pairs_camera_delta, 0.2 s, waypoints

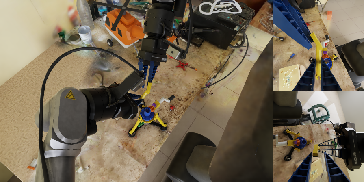R 31 -26 564, -17 96 24, -64 8 -77, 28. L 9 28 576, 62 -8 78, 58 71 -39, 10. Camera 733, 0 -48 -88

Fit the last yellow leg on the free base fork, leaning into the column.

R: position x=+2 y=+2 z=-1 rotation rx=+0.0 ry=-0.9 rz=+0.0 grip=+1 | L: position x=+0 y=+0 z=+0 rotation rx=+0.1 ry=-0.1 rz=+0.3 grip=-10
